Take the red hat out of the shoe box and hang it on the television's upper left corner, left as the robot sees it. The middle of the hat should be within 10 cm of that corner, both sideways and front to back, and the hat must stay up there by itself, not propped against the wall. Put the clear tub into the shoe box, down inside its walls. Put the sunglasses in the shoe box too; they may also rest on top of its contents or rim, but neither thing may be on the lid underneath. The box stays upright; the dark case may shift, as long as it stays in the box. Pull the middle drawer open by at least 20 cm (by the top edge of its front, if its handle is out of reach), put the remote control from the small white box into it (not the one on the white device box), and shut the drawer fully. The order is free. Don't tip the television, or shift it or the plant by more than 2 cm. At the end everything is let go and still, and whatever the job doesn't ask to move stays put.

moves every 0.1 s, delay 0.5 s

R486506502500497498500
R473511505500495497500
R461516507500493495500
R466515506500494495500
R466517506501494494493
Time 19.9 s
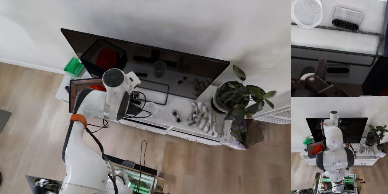C572 R476701313499599512400498508087e454623187

R466517507501494493493
R463519508501493493494
R470515506501495494500
R469516507501495494500
R468516507501494494500
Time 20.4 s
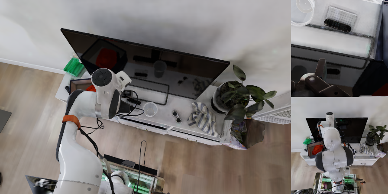C572 R465704315501599511400500501087e454623188

R463518508501493493500
R469515507501495494500
R468516507501494494493
R467516508501494494493
R462517510501493493494
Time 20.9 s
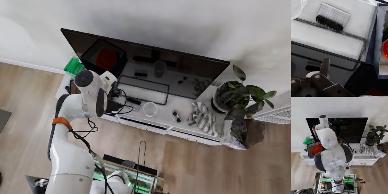C572 R452710317506599512400506493080e452623191

R469514509501495494500
R466514511501494494500
R465513513501494494500
R460515514501493494500
R466512513501495495500
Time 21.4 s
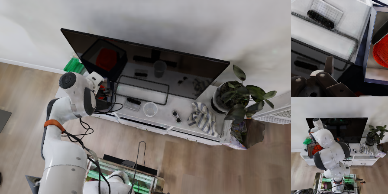C572 R439716318511599512402513484072e451623195

R465513513501494495493
R464514515501494495493
R459516516501493495495
R465513514501494496500
R464516514501494495500
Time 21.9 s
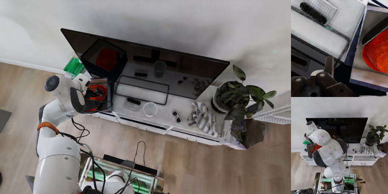C572 R425722320517598514405520476072e449623201

R464518515500494495500
R460520515500493494500
R467517513500494495500
R467519513500494494494
R468521513499494494494
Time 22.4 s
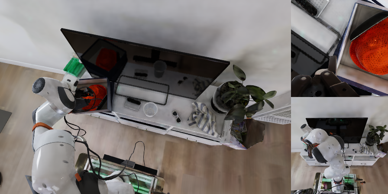C572 R412728322521597516409525467065e448625210

R465524513499494493495
R470520511499495494500
R471524512499495493500
R472528513499494493500
R471532514499493492500
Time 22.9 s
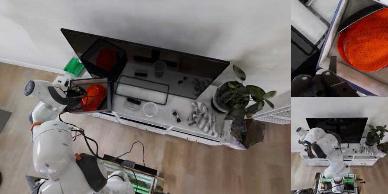C572 R400735325524595518414530459061e446628221

R476527512499495494500
R479530513499495494500
R482533514500495493500
R483536515500495492500
R486532513500496493500
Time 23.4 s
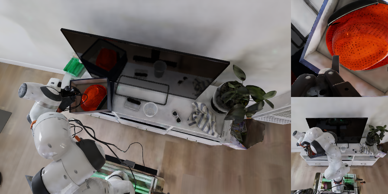C572 R389744327529594520420535451059e442633233

R487529512500496494500
R489524513500497494500
R491520512501497494500
R492517511501498495500
R494514510501498495500
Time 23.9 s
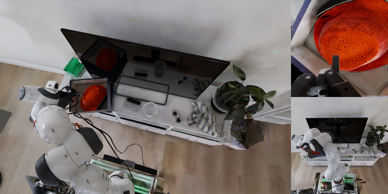C572 R381757330533592521427539443059e437641243

R496511509501499496500
R497508509501499496500
R497507508501499496500
R497506507501498496500
R497507507501498496500
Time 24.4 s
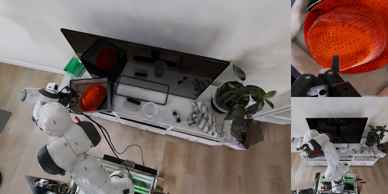C572 R377767332536591521432541439059e433648250

R498505507502498496500
R500502506502499496500
R501500506502499496500
R502498505502500497500
R502497505502500497500
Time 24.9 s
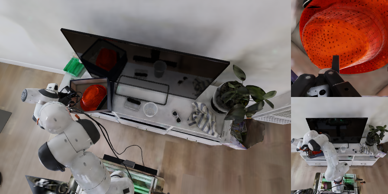C572 R375771333537591521433541438059e431652252

R502497505501500497500
R501498504
R500499503
hold
hold
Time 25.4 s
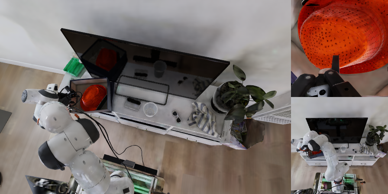C572 R375772333538590521435542437059e430653253

hold
hold
hold
hold
R503514502503500496500
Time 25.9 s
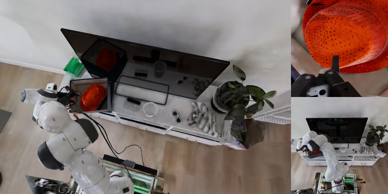C572 R375771334540589522436545438059e429654253

R506528505506500493500
R506529505506500493500
R504536505505501493500
R504535506505501494500
R503526507504502496500
R503524506503502498500
R502521505
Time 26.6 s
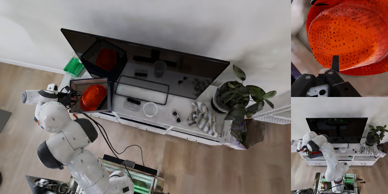C572 R377775335543586525438549438059e427655254

R502517504
R501516503
R500515503
R499514502
R498511502
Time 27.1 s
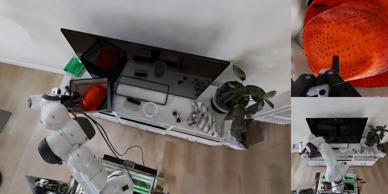C572 R379786337549582529442556441059e422663257

R497511502
R497511502
R497512502
R497512502
R497510501
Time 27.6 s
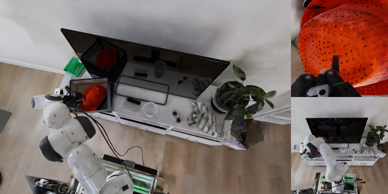C572 R381791338551581528442557441059e422666258

R496508501
R496505501
R496504500
R496504500
R496504500
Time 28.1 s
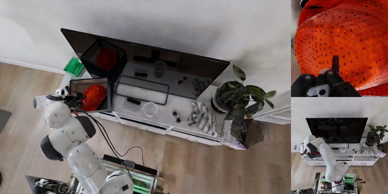C572 R381794338551581528442557441059e421668259

R497503500
R499502499
hold
hold
hold
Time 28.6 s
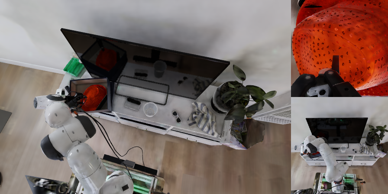C572 R381795338550581529442557442059e421668259

hold
R501500498
hold
hold
hold
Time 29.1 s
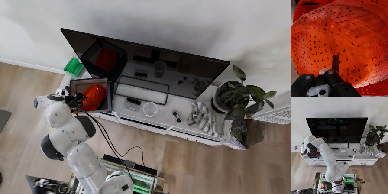C572 R380795338549582529441556442059e421668259

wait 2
R500498500500500500460
R500498500500500500460
R500498500500500500460
R500498500500500500460
R501498500500500500466
R501498500500500500476
R501500499500499499487
R502502499499500499492
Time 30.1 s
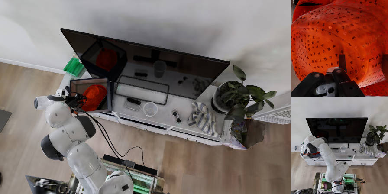C572 R380796338549582529441556442040e421668259

R502503499499500499494
R502503499499500499495
R502503499
R502503499
R502503499
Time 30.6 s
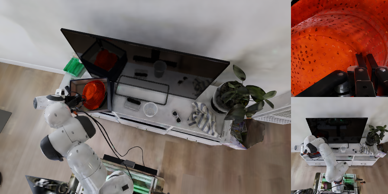C572 R380794339549582530441556442006e421668259

R502503499
R502503499
R501503499
R501495499
R501488499
R500474499
R500460499
R498444499
R497430499
R496421498
R497419497
